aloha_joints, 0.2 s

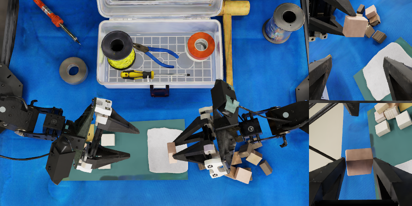R joints 18 -3 49 6 -25 35, -128 -40 154, -24 90 -36, 81 -2 -59, 30. L joints -21 -8 54 -21 -29 50, -118 62 165, -18 -93 -32, -77 34 -55, 55. Camera -159 6 785, 20 1 -98, 1 -100 -1
[-0.370, -0.136, 0.937, -0.362, -0.500, 0.872, 0.87, 0.322, -0.056, 0.851, 0.111, -0.428, 0.613, 0.48]

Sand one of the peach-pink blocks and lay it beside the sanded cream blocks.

[-0.436, -0.029, 0.962, -0.460, -0.788, 0.986, 0.89, 0.297, 0.014, 0.809, 0.123, -0.585, 0.714, 0.00]
